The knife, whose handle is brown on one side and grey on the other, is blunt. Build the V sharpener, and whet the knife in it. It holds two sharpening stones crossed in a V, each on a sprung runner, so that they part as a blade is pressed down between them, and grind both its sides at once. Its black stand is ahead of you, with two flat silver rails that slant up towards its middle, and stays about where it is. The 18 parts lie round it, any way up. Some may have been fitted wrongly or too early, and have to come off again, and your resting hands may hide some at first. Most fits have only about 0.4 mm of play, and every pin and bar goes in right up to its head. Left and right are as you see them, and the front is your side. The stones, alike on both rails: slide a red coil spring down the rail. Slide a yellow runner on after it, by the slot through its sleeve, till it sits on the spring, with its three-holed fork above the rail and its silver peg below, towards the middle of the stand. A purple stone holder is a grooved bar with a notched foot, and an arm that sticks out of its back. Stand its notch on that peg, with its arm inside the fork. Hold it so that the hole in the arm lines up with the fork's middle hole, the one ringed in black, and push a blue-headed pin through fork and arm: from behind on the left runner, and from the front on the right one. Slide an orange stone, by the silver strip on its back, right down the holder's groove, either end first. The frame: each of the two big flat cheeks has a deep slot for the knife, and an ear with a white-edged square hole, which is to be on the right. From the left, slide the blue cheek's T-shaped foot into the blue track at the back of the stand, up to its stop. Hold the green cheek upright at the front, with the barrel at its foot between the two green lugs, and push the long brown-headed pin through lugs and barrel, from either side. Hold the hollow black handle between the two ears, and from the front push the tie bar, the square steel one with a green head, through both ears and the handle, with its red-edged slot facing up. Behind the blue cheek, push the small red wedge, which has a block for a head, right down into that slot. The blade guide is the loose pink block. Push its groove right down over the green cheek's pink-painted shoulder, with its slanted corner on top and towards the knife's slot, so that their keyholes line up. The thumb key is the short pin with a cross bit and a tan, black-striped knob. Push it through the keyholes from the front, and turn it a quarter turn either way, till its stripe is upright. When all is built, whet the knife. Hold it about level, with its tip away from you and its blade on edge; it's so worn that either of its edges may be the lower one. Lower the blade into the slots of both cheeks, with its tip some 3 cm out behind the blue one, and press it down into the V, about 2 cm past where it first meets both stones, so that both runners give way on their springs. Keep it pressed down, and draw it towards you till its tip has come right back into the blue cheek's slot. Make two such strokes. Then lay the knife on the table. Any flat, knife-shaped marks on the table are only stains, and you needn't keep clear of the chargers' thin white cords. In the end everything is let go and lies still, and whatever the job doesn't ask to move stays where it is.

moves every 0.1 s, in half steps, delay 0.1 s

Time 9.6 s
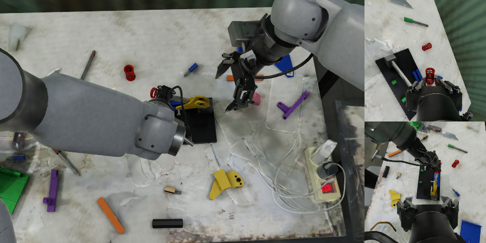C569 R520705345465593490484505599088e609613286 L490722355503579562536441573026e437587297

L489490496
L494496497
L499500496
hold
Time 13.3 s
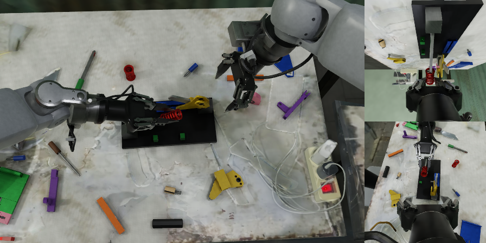C569 R520705345465593490484505599088e609613286 L499718339590543507493499600026e387625285

L492504501
L492504501
L494504501e491514492
L496504501e491512492
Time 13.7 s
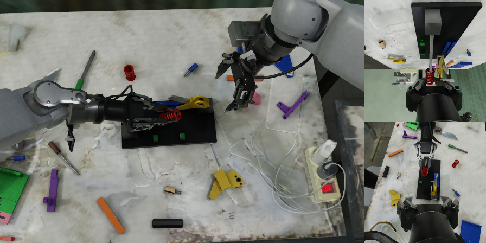C569 R520705345465593490484505599088e609613286 L498718339590543507493499600026e386626284

hold
hold
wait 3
L488508500
L480514499
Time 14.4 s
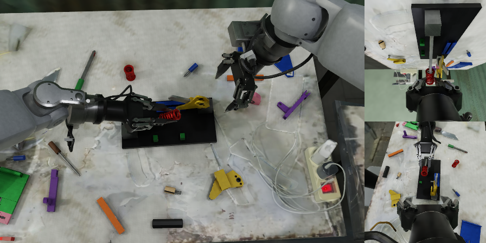C569 R520705345465593490484505599088e609613286 L497719339590543507493499600026e385628283

L472520499
L466526498
L466524498
L468524499e488524488
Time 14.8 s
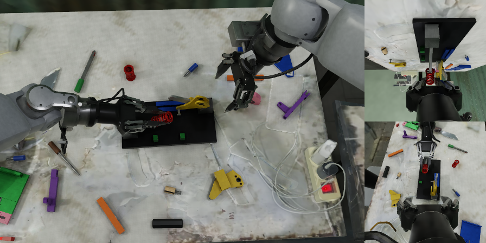C569 R520705345465593490484505599088e609613286 L492723339590543507493499600026e384630282

L468524499500500498490e488526486
L470522499
L470522499
L468522499
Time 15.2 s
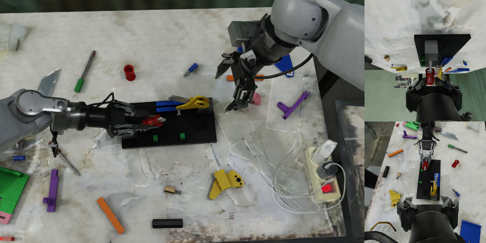C569 R520705345465593490484505599088e609613286 L485727339590542507493499600026e382634280

L468524499498500498490
L466524498
L470522499
L474520500
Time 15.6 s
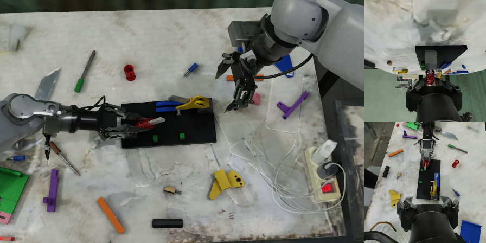C569 R520705345465593490484505599088e609613286 L480731338591541506493499600026e382636279

L484512499
L496504499e495508493
Le497508495
hold
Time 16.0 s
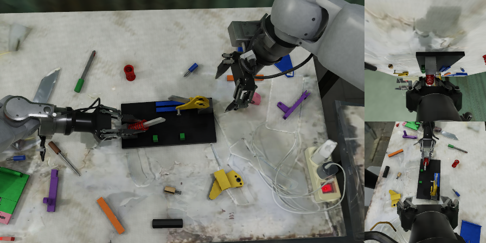C569 R520705345465593490484505599088e609613286 L477733338591541507493500600026e381638278

hold
hold
L502500500500500498515
L502500500500500498515
L500500500500500500513
